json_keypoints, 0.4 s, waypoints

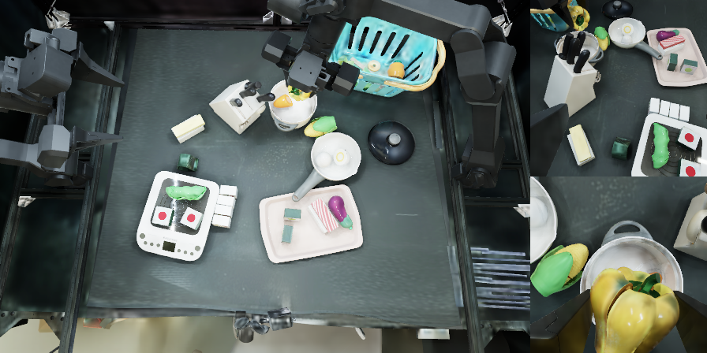R 154 -57 146, -18 18 -97, 42 90 9, 47. L 17 245 315, 7 -76 -64, -100 -9 0, 86. Camera -212 20 767, 27 0 -96, 0 -100 0
{"right": {"points": [175.6, -78.7, 262.6, 140.2, -87.7, 143.4, 168.5, -26.9, 149.4]}, "left": {"points": [8.4, 336.9, 392.2, -36.1, 240.5, 315.2, 69.5, 249.9, 315.3]}}

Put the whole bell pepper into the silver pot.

{"right": {"points": [180.3, -80.7, 233.3, 146.7, -86.8, 114.0, 173.4, -30.2, 120.2]}, "left": {"points": [8.4, 336.9, 392.2, -36.1, 240.5, 315.2, 69.5, 249.9, 315.4]}}
